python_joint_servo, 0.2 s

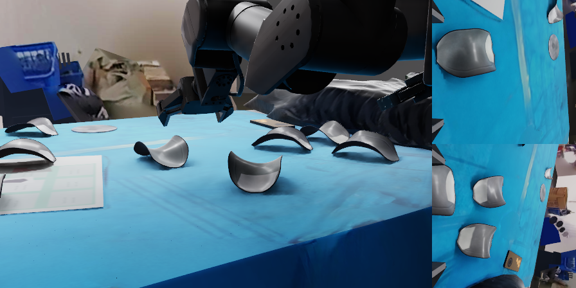R joints 61 -77 16 -128 -31 -23 -39, 227 -256 122, 85 26 -47, 34 -93 9, 106. L joints 30 11 -3 -140 4 53 -5, 347 184 99, 75 -19 -63, -23 -97 2, 106. Camera -491 670 245, 82 -54 -19, -55 -84 0
right.servo_j([1.063, -1.341, 0.275, -2.225, -0.540, -0.398, -0.676])
right.gripper.move(0.106)
left.servo_j([0.525, 0.184, -0.053, -2.436, 0.067, 0.926, -0.081])
left.gripper.move(0.106)

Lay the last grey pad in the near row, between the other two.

right.gripper.move(0.107)
left.servo_j([0.453, 0.170, -0.050, -2.371, 0.142, 0.928, 0.007])
left.gripper.move(0.107)
